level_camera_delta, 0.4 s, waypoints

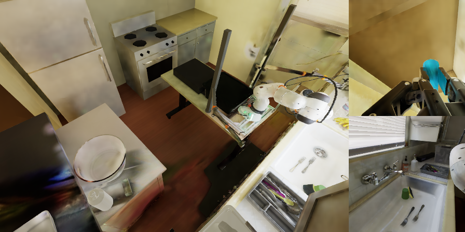R 1246 1190 1123, 47 78 42, -37 -25 89, 21. Camera 1348, 0 78 62, 100 0 0

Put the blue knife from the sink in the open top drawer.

R544583542468508533479
